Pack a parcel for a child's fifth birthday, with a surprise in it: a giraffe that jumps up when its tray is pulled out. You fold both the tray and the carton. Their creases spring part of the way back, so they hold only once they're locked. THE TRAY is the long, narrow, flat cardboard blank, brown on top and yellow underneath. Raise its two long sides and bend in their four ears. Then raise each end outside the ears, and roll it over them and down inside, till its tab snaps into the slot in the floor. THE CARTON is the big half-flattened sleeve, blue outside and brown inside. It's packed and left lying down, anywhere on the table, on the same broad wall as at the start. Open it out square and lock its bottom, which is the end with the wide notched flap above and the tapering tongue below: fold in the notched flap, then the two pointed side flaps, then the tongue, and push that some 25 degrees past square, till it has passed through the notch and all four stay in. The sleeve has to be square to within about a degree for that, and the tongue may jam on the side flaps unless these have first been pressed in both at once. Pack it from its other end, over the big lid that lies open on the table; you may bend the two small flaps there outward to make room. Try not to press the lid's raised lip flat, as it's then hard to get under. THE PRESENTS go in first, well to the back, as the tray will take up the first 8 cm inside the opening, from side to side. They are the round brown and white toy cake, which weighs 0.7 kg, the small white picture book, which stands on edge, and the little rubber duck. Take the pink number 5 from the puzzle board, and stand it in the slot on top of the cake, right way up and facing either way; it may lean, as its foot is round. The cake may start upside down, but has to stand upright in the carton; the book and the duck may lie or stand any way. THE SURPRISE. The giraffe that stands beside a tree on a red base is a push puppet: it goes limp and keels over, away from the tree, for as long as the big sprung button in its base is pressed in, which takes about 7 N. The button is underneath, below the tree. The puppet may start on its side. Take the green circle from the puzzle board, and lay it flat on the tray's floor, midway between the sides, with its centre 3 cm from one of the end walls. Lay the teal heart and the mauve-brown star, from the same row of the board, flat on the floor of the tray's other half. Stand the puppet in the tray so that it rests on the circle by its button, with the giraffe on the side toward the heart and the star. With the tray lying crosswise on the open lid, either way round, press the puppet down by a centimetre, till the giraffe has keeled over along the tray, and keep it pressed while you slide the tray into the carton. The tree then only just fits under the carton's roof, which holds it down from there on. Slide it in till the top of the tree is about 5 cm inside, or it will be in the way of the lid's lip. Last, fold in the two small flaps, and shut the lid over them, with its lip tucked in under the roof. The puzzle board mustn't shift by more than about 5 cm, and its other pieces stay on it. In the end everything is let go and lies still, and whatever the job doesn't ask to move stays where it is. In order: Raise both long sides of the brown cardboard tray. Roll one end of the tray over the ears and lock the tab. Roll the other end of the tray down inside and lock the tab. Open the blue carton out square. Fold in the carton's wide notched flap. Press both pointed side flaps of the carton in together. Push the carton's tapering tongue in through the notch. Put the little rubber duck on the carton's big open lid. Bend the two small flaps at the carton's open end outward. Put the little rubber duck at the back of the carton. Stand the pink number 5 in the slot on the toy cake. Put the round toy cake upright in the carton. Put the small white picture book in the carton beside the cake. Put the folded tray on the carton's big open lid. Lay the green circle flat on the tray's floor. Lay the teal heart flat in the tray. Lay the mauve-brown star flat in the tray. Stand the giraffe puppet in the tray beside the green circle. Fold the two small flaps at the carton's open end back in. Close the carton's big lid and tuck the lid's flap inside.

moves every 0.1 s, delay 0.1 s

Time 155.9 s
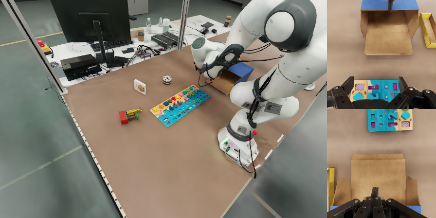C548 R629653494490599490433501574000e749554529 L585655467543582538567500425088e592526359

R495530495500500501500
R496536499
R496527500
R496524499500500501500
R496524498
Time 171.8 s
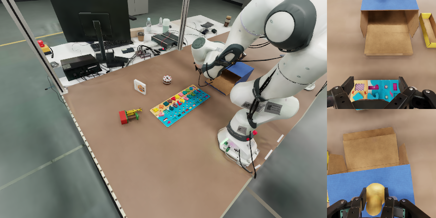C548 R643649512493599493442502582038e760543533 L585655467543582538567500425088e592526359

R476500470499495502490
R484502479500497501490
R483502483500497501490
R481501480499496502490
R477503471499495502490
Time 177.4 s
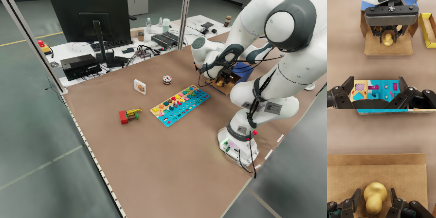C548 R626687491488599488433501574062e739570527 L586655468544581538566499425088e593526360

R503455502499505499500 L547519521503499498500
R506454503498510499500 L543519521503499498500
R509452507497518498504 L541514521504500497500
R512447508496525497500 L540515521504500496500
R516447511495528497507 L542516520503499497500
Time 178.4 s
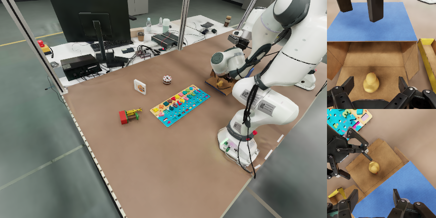C548 R640645504487598487501513599072e761542529 L630670487553571547566500425088e619529391

R546502537495527498506 L495498500
R545501538495527498500 L498499498
R544503536495527497500 L501501498
R543506535495527497500
R536520529495527497500
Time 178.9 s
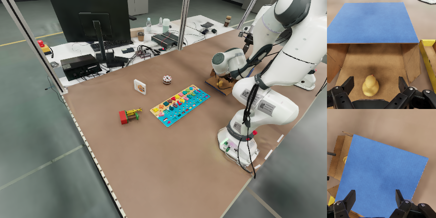C548 R665646526485598486555520581080e780530532 L630670488553571547567500426088e621530392

R530530525495527498500
R512532510497515499500
R500526499499503501500
R490519492
R492518494
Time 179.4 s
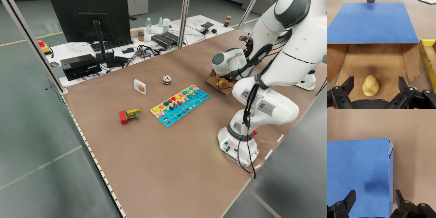C548 R672658532484598485572522565080e782529533 L630670488553571547567500426088e621530392

R493513496
R494507495
R496504497
R498504499
R499505500
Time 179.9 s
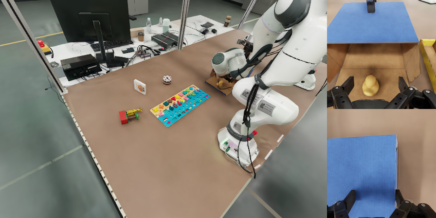C548 R670663530484597485572522566080e777531533 L630670488553571547567500426088e621530392

R499506500
R499505500
R499505500
R500505500
R500505500
R500505500
R500505500
R500505500
R500505500
R500505500
R500505500
R500505500
R500505500
R500505500
R500505500 L511507501
R500505500 L522515502
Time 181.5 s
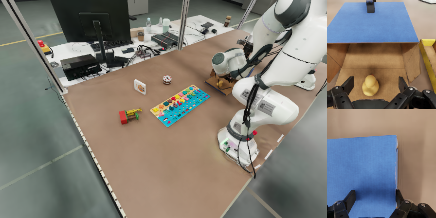C548 R669663530483597485572523565080e777531533 L631671488553571547567500426088e622530393

R500505500 L528518501
R500505500 L525514500
R500505500 L520504492
R500505500 L517500486
R500505500 L519499480
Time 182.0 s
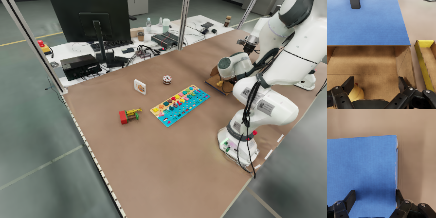C548 R669663530483597485572523565080e777531533 L643677485553571547567500425088e629533396

R500505500 L519498481
R500505500 L501499500
R500505500 L483499518
R500505500 L472498530
R500505500 L475500527
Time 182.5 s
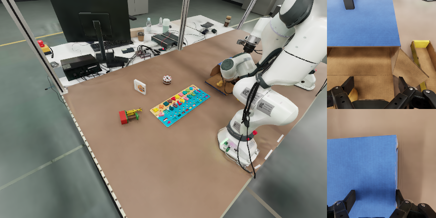C548 R669663530483597485572523565080e777531533 L641676488552571547567500426088e629533396

R500505500 L479500526
R500505500 L478500527
R500505500 L476500527
R500505500 L476500526
R500505500 L479499525
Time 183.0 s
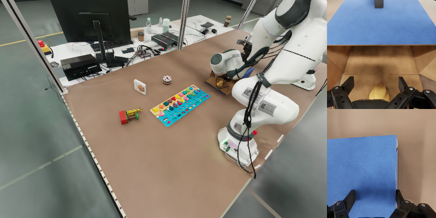C548 R669663530483597485572523565080e777531533 L629677500552571547567500426088e630538404

R500505500 L483499522
R500505500 L487499518
R500505500 L489500515
R500505500 L494499509
R500505500 L495499508
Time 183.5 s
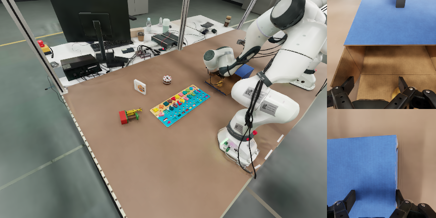C548 R669663530483597485572523565080e777531533 L622677508552571547567500426088e631542410

R500505500 L495498507
R500505500 L494499509
R500505500 L494499508
R500505500 L495499507
R500505500 L495498507
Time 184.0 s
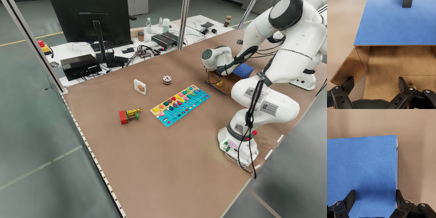C548 R669663530483597485572523565080e777531533 L620677511552571547567500426088e631544413

R500505500 L495498507
R500505500 L497499505
R500505500 L499499503
R500505500
R500505500 L501498501
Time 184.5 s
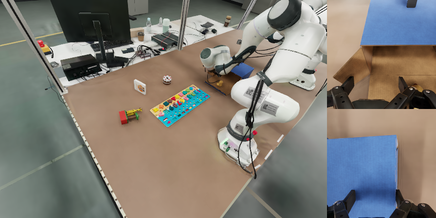C548 R669663530483597485572523565080e777531533 L618677513552571547567500426088e631545414

R500505500 L501498501
R500505500 L500498501
R500505500 L500498501
R500505500 L500498501
R500505500 L500498501
R500505500 L500498501
R500505500 L500498501
R500505500
R500505500
R500505500
R500505500
R500505500 L500495486
R500505500 L500490472
R500505500 L500488468
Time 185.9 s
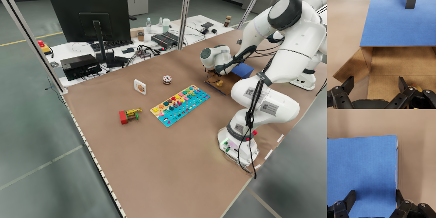C548 R669663530483597485572523565080e777531533 L618675509553571547567500426088e629542411

R500505500 L500490470501503499500
R500505500 L500495474501506499500
R500505500 L499498479500505499500
R500505500 L500497483501507498488
R500505500 L501500485502509498488
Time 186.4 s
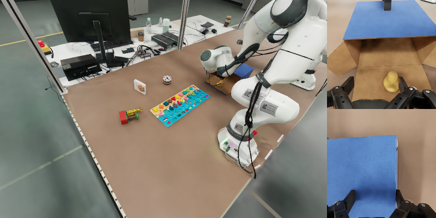C548 R669663530483597485572523565080e777531533 L619671497558569544560500420086e623536403

R500505500 L499501483501509497491
R500505500 L498501491501505499500
R500505500 L501500494500504499500
R500505500 L501501493501505499500
R500505500 L500502491501506499500
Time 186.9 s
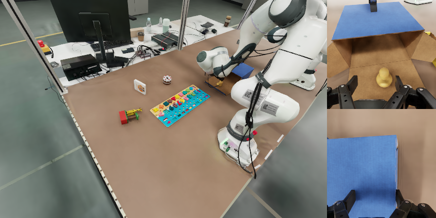C548 R669663530483597485572523565080e777531533 L620671491565566538551500414076e621535404

R500505500 L498502492501505499500
R500505500 L500502492500504499500
R500505500 L500502492500504499500
R500505500 L498501494500503499500
R500505500 L499501498
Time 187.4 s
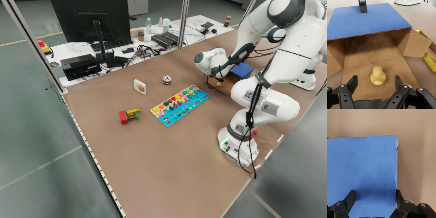C548 R669663530483597485572523565080e777531533 L619671488569564534544499410076e620536404

R500505500
R500505500
R500505500
R500505500
R500505500
R500505500
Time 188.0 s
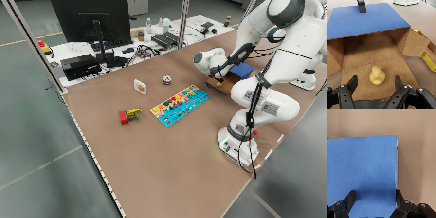C548 R669663530483597485572523565080e777531533 L619672488569564533544499410076e621537406

R500505500
R500505500
R500505500
R500505500
R500505500
R500505500
R500505500 L505512503
R500505500 L510522506
R500505500 L510522506
R500505500 L508516507
R500505500 L505509505
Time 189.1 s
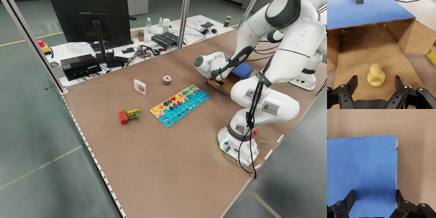C548 R669663530483597485572523565080e777531533 L623679489569565533544499410076e625541411

R500505500 L506512504
R500505500 L506511504
R500505500 L505507504
R500505500 L503505502
R500505500 L504505502
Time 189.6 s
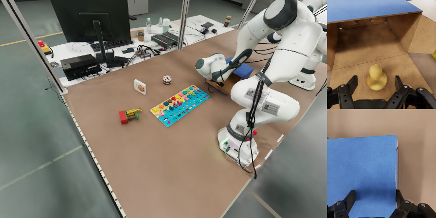C548 R669663530483597485572523565080e777531533 L626684491569564533544499410076e627544415

R500505500 L504505503
R500505500 L504505503
R500505500 L503505502
R500505500 L502502501501500500460
R500505500 L500500500501500500460
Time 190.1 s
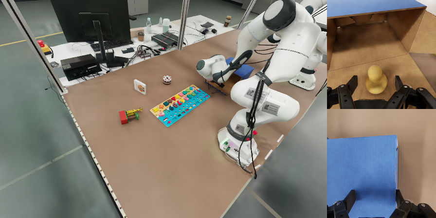C548 R669663530483597485572523565080e777531533 L628686492569564534544499410074e628546417

R500505500 L499499500500500500460
R500505500 L499499499500500500460
R500505500 L500499499500500500460
R500505500 L500499499500500500460
R500505500 L500499499500500500463
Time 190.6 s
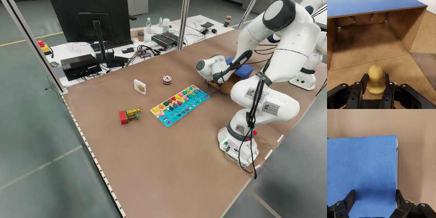C548 R669663530483597485572523565080e777531533 L628686493569564534544500410037e628546417

R500505500 L500499499500500500463
R500505500 L500499499500500500463
R500505500
R500505500
R500505500
R500505500
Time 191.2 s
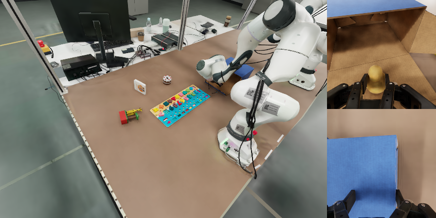C548 R669663530483597485572523565080e777531533 L628686492569564534544500410037e627545415

R500505500
R500505500
R500505500
R500505500
R500505500
R500505500
R500505500
R500505500
R500505500
R500505500
R500505500
R500505500
R500505500
R500505500 L496491498
R500505500 L493481495
R500505500 L497474482501500498490
R500505500 L505476471501500497490
R500505500 L513481458502500495490
R500505500 L515480455503500494490
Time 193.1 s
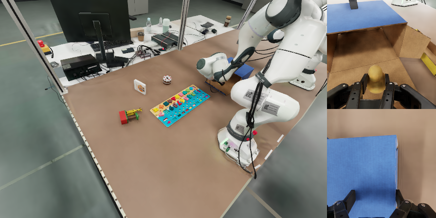C548 R669663530483597485572523565080e777531533 L629676482572560535544499410037e622537406

R500505500 L509488471502500496490
R500505500 L502496491
R500505500 L500502506
R500505500 L501503503
R500505500
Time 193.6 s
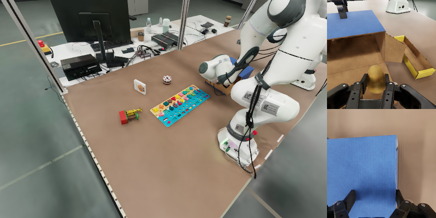C548 R669663530483597485572523565080e777531533 L631673475574557536544500410037e617532399

R500505500
R500505500
R500505500
R500505500
R500505500
R500505500
R500505500
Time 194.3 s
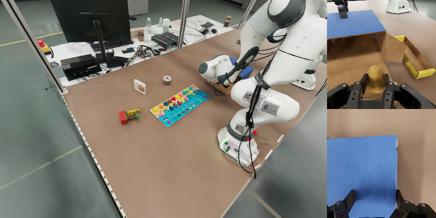C548 R669663530483597485572523565080e777531533 L631673475574557536544499410037e618533400

R500505500
R500505500 L511506509502500497490
R500505500 L521513518503500494490
R500505500 L517514514502500496490
R500505500 L515513514502500496490
R500505500 L518506517504500493490
R500505500 L515509513503500495490
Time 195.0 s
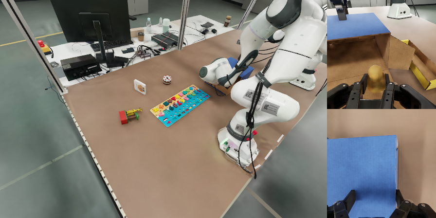C548 R669663530483597485572523565080e777531533 L640677483579547539544500410037e625540410

R500505500 L517514515502500496490
R500505500 L521506519503500494490
R500505500 L526507524503500494490
R500505500 L526510524501500496490e520521515
R500505500 L517502515e517510504
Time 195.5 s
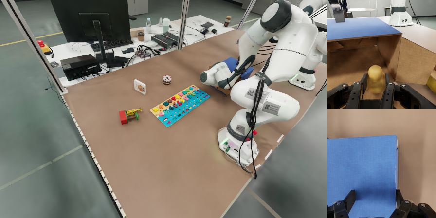C548 R669663530483597485572523565080e777531533 L650682491582540540544500410037e630549419

R500505500 L517501514501500498490
R500505500 L519500518502499497490
R500505500 L516501516
R500505500 L517504516
R500505500 L518501517e515509500
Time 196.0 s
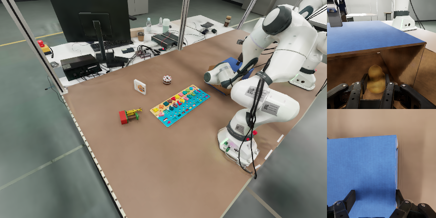C548 R669663530483597485572523565080e777531533 L659683500584536541544500410037e637555421

R500505500 L517501515e517509500
R500505500 L515504512
R500505500 L510502511
R500505500 L511499514
R500505500 L511502510
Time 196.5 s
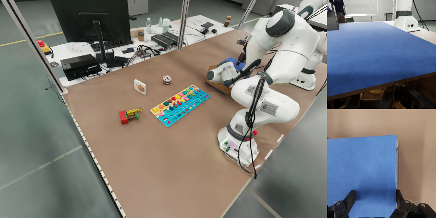C548 R669663530483597485572523565080e777531533 L667683507584536541544500410037e642558421

R500505500 L509503507e512508500
R500505500 L506502506e513508499
R500505500 L507502505
R500505500 L505502505
R500505500 L503501505
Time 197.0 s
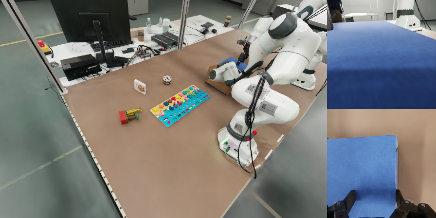C548 R669663530483597485572523565080e777531533 L671684510584536541544500410037e647561421

R500505500 L504503505
R500505500 L504504504e509508500
R500505500 L502502503499500500514e509507499
R500505500 L501500501499500500514
R500505500 L501499500500500500514
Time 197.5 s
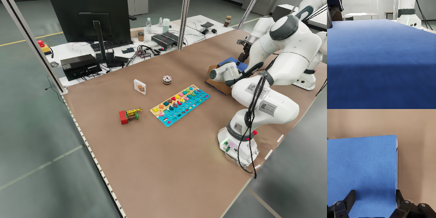C548 R669663530483597485572523565080e777531533 L672685511584536541544500410040e649563422

R500505500 L501499501500500499508
R500505500
R500505500
R500505500
R500505500
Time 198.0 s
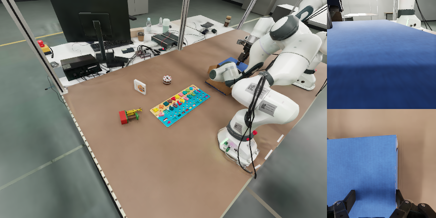C548 R669663530483597485572523565080e777531533 L672685511584536541544500410051e649563422

R500505500
R500505500
R500505500
R500505500
R500505500
R500505500
R500505500
R500505500
R500505500
R500505499
R500505499
R500505499
R500505499
R500505499
R500505499
R500505499
R500505499 L488499494
R500505499 L476498488
R500505499 L464496480500500501500
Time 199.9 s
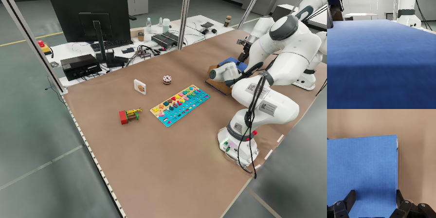C548 R669663530483597485572523565080e777531533 L670685511584536541544499410051e648562422

R500505499 L463495477
R500505499 L462493470498500504500
R500505499 L459492464497500507500e498480484
R500505499 L457485460496500510500e498471475
R500505499 L461481461495500510500
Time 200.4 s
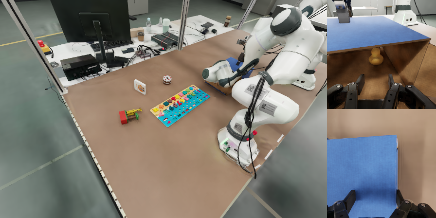C548 R669663530483597485572523565080e777531533 L651682498581544539544500410051e643554418

R500505499 L462478464494500512500
R500505499 L461476466494499513500
R500505499 L463481474483488507500
R500505499 L466488480473477500500
R500505499 L465495489469470496500
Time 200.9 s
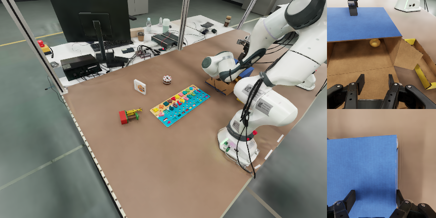C548 R669663530483597485572523565080e777531533 L629672482567565536559484421051e635537400

R500505499 L465496492469466494500
R500505499 L465498492470464494494e483489486
R500505499 L466498492471463494494e484490487
R500505499 L466498492474462493493
R500505499 L466499492475461493500
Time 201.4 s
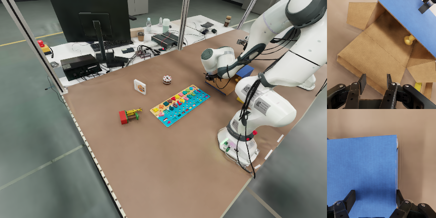C548 R669663530483597485572523565080e777531533 L610670480550578538585448493045e629532393

R500505499 L467500491476460493500
R500505499 L466498493478459493500e503499494
R500505499 L466499491480458493495e506500496
R500505499 L467500490481458493495
R500505499 L468500489484457493490
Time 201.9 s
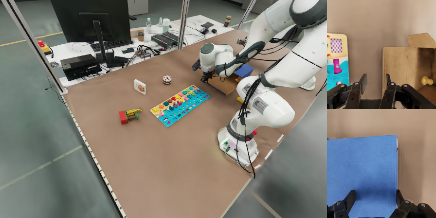C548 R669663530483597485572523565080e777531533 L594669478534586539557449564039e630531391

R500505499 L469500490485456493494
R500505499 L470501488488455492495
R500505499 L470501487489455492500
R500505499 L470501485492454493500
R500505499 L472502485493454493500
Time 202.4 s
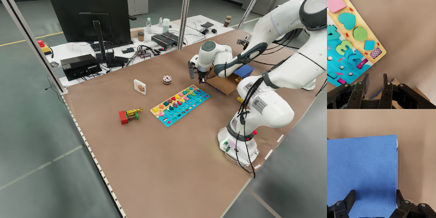C548 R669663530483597485572523565080e777531533 L575668473512592538471466590031e639535393

R500505499 L475503483496454493500
R500505499 L475503482498454492500
R500505499 L476504480500454493500
R500505499 L478504479501454493500
R500505499 L481505476504454493500
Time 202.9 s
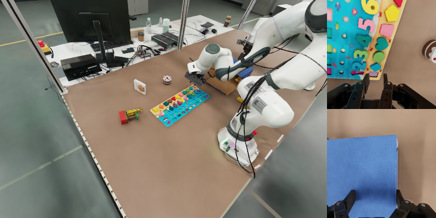C548 R669663530483597485572523565080e777531533 L561669465492592538409478534031e645538394

R500505499 L482506474506454493500
R500505499 L482507472508454493500
R500505499 L482506473509455492500
R500505499 L482506474512455492500e491497505
R500505499 L481506474514456493500
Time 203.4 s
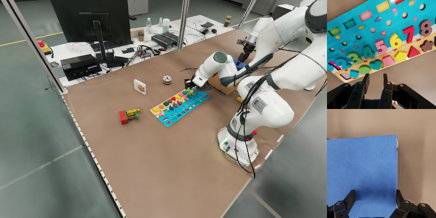C548 R669663530483597485572523565080e777531533 L551671452472588537414494450031e646539395

R500505499 L490505484508475497500
R500505499 L498503494502494500500e499501502
R500505499
R500505499 L499500497
R500505499 L499501497
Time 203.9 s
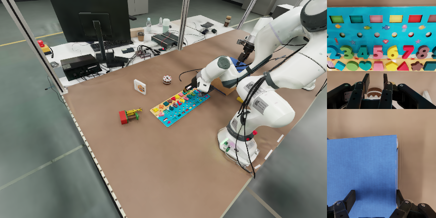C548 R669663530483597485572523565080e777531533 L549672449466586537426500432031e644539396

R500505499 L499501497
R500505499 L499501497
R500505499 L499501497
R500505499 L499501497
R500505499 L499501497
R500505499 L499501497
R500505499 L500501498
R500505499
R500505499
R500505499
R500505499 L505511494
R500505499 L509521490
